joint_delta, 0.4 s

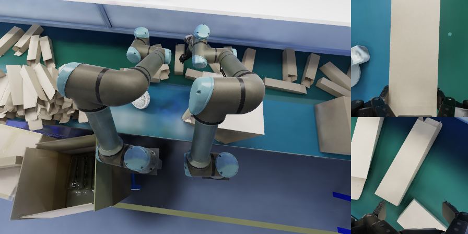R joints 93 -63 93 -136 -82 156, 692 -13 137, 27 15 -95, 49 -87 0, 88. L joints 81 -65 96 -111 -88 82, 583 279 84, -16 7 -98, 99 1 -16, 69. Camera -40 34 972, 34 2 -94, 7 -100 1

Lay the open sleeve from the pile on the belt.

L445468615405520639499
